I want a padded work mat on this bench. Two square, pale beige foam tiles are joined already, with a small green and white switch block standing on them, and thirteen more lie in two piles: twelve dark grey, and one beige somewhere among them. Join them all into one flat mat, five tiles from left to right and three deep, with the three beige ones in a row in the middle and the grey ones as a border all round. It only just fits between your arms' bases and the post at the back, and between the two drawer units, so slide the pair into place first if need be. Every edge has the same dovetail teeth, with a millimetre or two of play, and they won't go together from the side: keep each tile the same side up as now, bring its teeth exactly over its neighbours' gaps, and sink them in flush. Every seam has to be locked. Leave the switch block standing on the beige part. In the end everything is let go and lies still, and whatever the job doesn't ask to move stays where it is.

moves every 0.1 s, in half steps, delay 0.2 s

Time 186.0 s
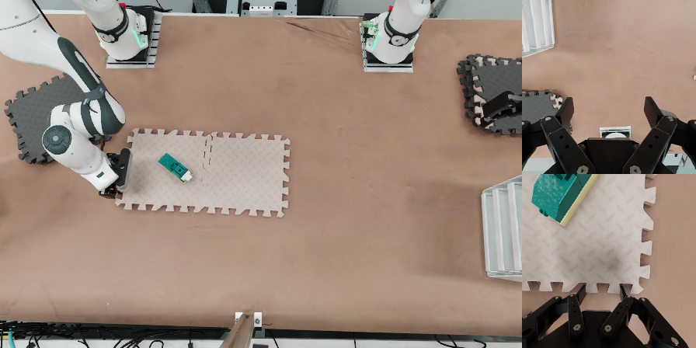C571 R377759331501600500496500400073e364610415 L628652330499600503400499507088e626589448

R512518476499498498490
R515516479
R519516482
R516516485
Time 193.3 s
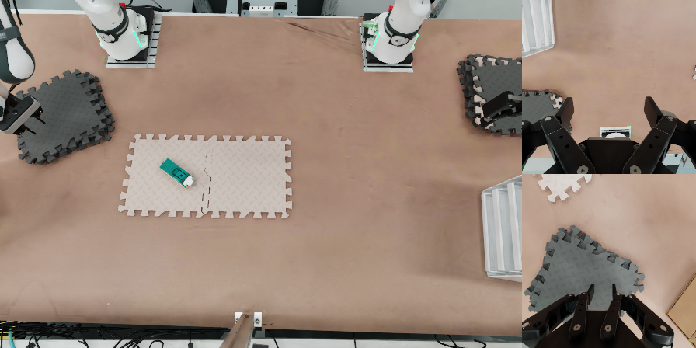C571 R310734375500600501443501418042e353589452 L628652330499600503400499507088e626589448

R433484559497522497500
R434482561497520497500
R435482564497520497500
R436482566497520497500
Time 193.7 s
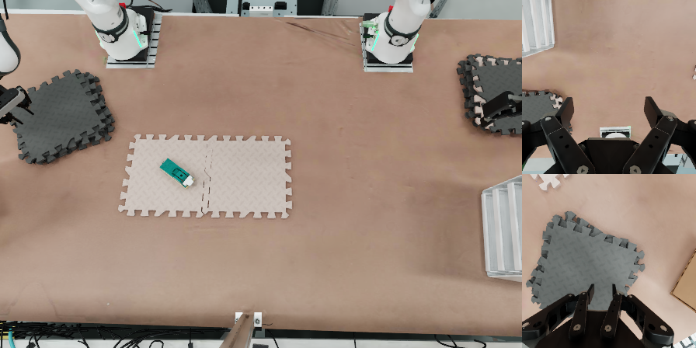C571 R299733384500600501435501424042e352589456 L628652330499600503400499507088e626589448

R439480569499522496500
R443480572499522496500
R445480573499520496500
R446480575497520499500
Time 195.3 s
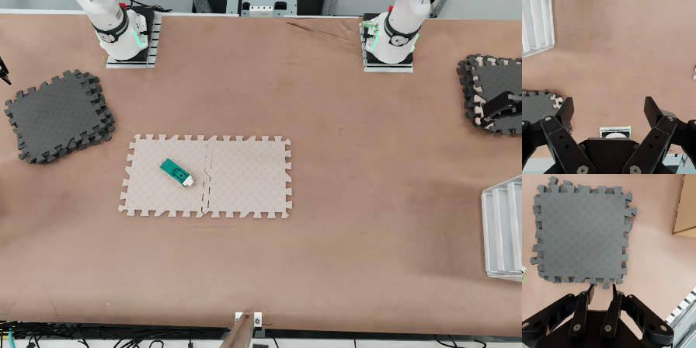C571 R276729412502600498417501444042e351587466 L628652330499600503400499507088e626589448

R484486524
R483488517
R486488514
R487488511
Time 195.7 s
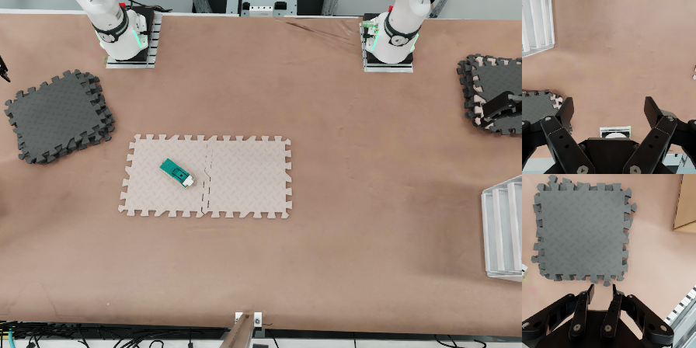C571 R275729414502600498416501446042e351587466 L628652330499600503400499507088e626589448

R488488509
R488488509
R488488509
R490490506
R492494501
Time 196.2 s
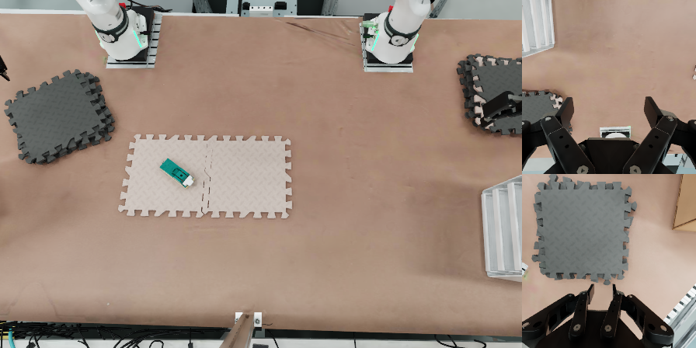C571 R274728415502600499416501446042e351587467 L628652330499600503400499507088e626589448

R495498498
R497502497
R499504496
R499504498
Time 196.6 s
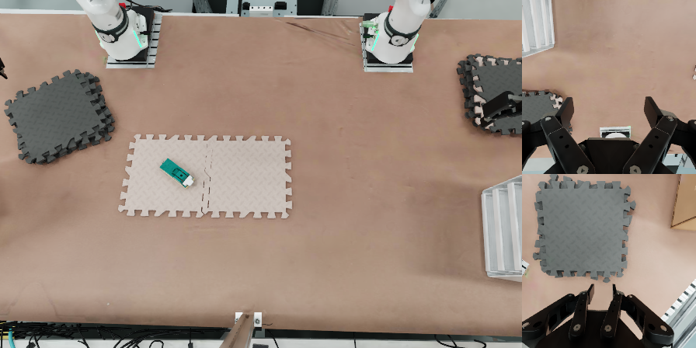C571 R273727416502600499416501445042e351587468 L628652330499600503400499507088e626589448

R499504498
R499504498
R499504498
R499504498
R499504498
R499504498
R497526499
R496548501
R494574502
R492590501498502501500
R496576500
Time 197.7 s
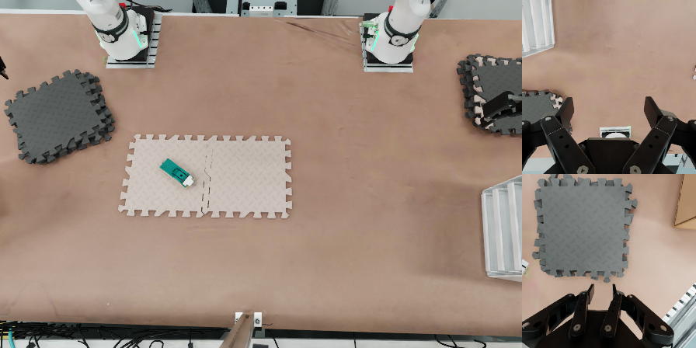C571 R273729417502600500417502445042e350588466 L628652330499600503400499507088e626589448

R497572499496504501500
R499562498496504501500
R498552494494504500500
R500540494494506500500
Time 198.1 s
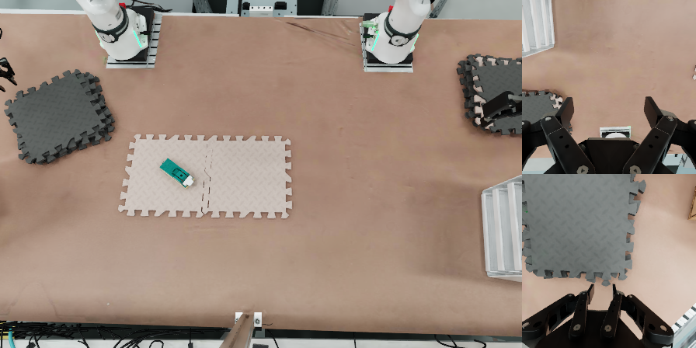C571 R272740418502600502417503444042e344590458 L628652330499600503400499507088e626589448

R500534494494506500500
R497528493494506502500
R497522493494504502500
R495520493494504502500
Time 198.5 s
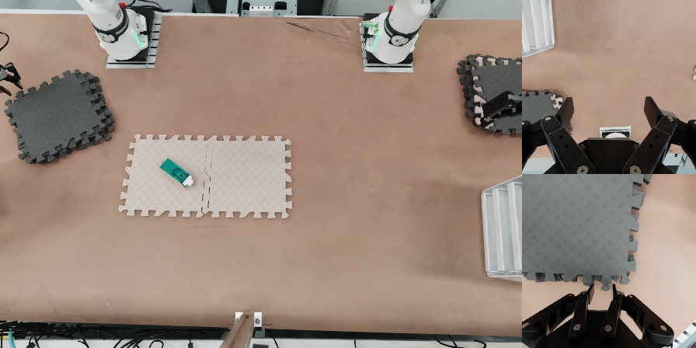C571 R272746418503600501417503444042e340592453 L628652330499600503400499507088e626589448

R496518495494504502500
R494516496494506502500
R494516496496506501500
R495514498496506501500
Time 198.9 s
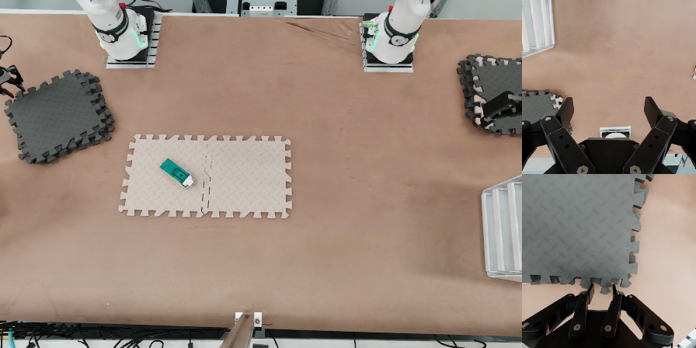C571 R273749418502600501417502444042e339593451 L628652330499600503400499507088e626589448

R492512497494506502500
R492512497494506502500
R493512498494506502500
R494510500494506502500
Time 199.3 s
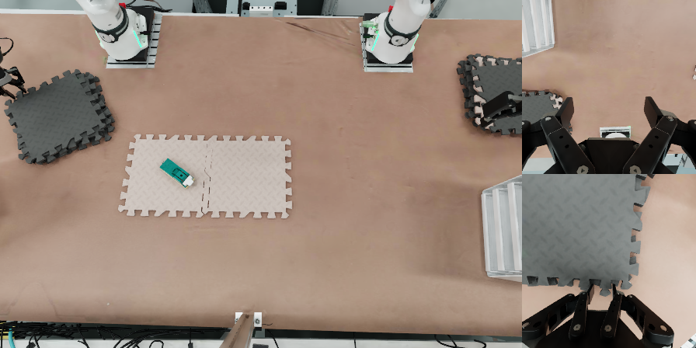C571 R273751418502600501417503444042e338594449 L628652330499600503400499507088e626589448

R494510500494506502500
R494506500496504501500
R494504500496504501500
R494504500496504501500
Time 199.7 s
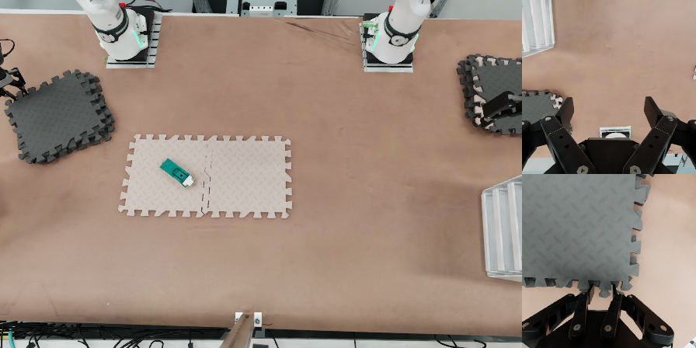C571 R273752418502600501417502444042e337595448 L628652330499600503400499507088e626589448

R496504500496506501500
R496502500496504501500
hold
hold
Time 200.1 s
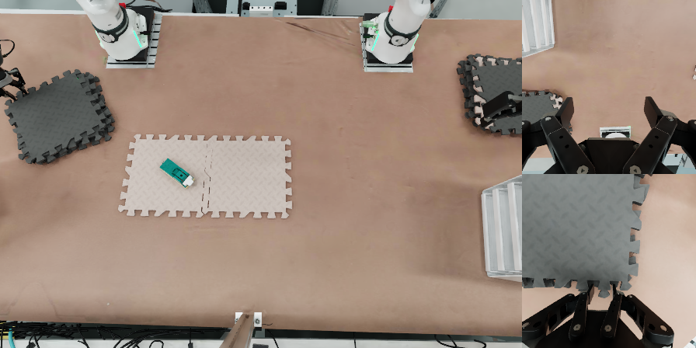C571 R272752417502600500417502445042e337595448 L628652330499600503400499507088e626589448

hold
hold
R502500499500500500460
R503500501500500500460
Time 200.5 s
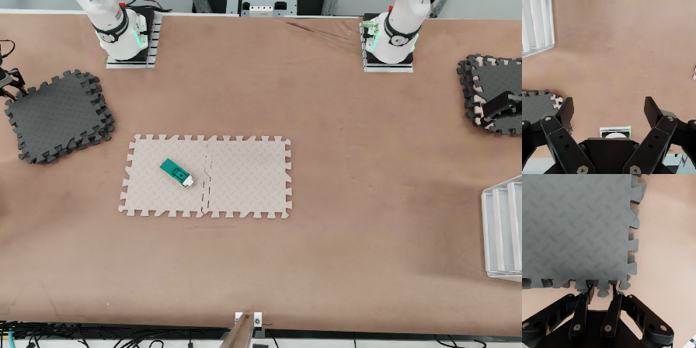C571 R272752417502600499416501446042e336595448 L628652330499600503400499507088e626589448

R503500501500500500461
R503500501500500500473
R503500501500500500474
R503500501500500500474
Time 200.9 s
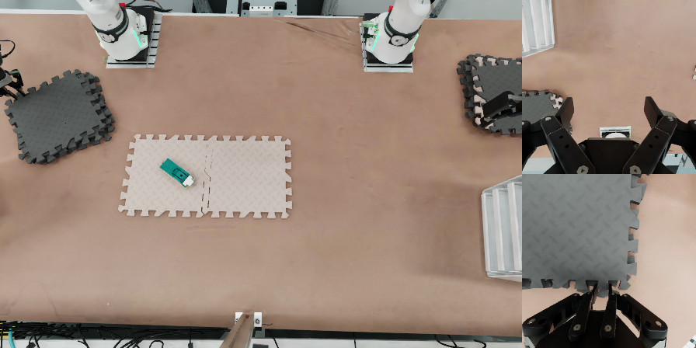C571 R272752417502600499416501446026e337595448 L628652330499600503400499507088e626589448

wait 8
R503478501
R503458501
R503434501
R504412500
R526404494500496500490
R547406488500492500490
R572424482500486500490
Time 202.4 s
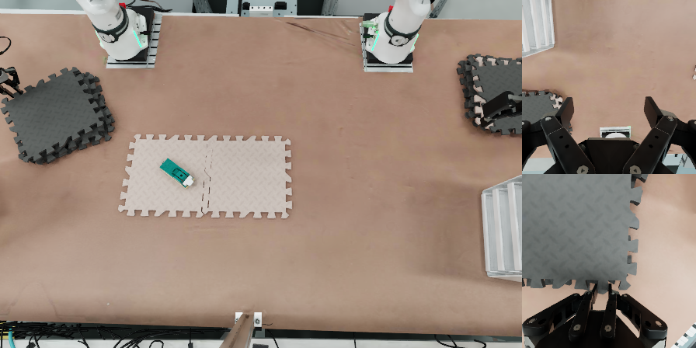C571 R271747417502600499416501445026e339593452 L628652330499600503400499507088e626589448

R591442479502480499490
R597460479502476499490
R598468476503474501490
R596474475503474501490
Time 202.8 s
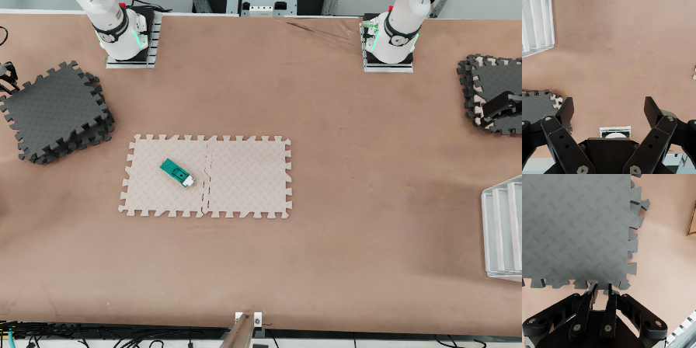C571 R279738413502600498421500439026e347589460 L628652330499600503400499507088e626589448

R593478474503472501490
R590478473503472501490
R588480474503470503490
R589480475501470504490
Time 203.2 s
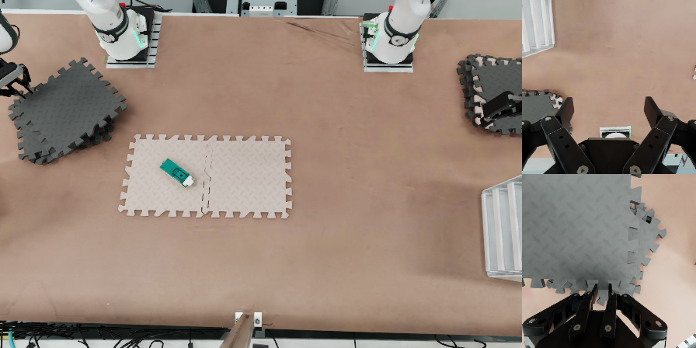C571 R294737408503600498431501428026e353587465 L628652330499600503400499507088e626589448

R588480478501468504490
R590480482501468504490
R588480482500466504490
R588480482500466504490
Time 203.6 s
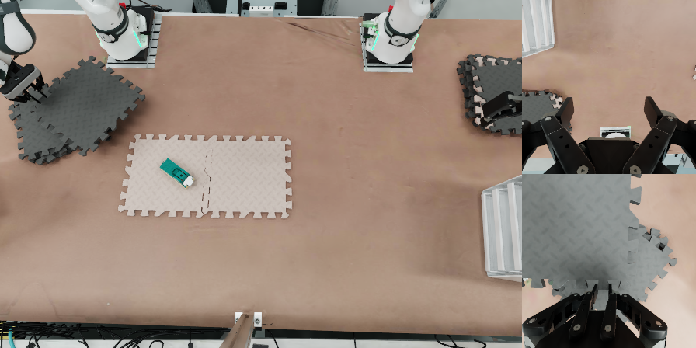C571 R307737403504600499443502418026e357587468 L628652330499600503400499507088e626589448

R588480482500468504490
R586480477500470504490
R584482473500474504490
R583482469500480504490
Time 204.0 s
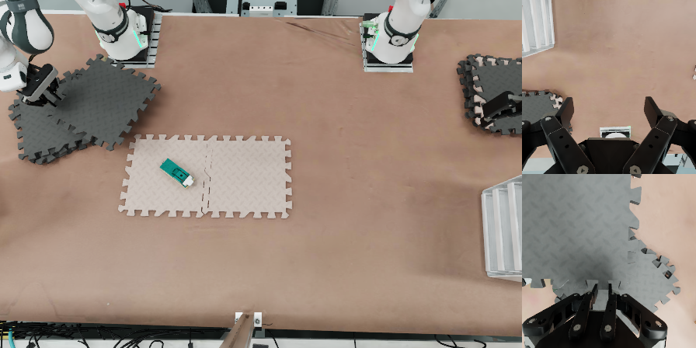C571 R321737400504600500456502410026e360586471 L628652330499600503400499507088e626589448

R583482465499486503490
R584484462499490503490
R584484458499494503490
R586484455498496501490
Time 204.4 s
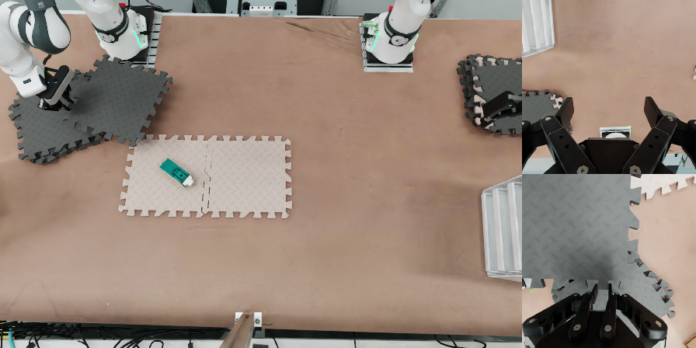C571 R333737395503600501468502405026e362586472 L628652330499600503400499507088e626589448

R586484451
R587484453498496501490
R587484455498492501490
R588488474500484500490
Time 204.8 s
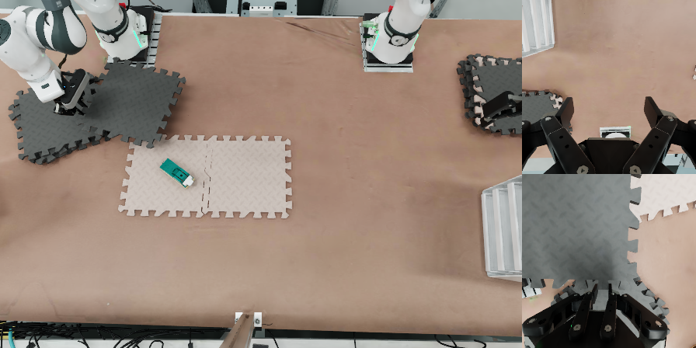C571 R346736391502600501472501404026e363586471 L628652330499600503400499507088e626589448

R590490493500480500490
R582496517502474499490
R577502536502470499490
R572518540500474500490
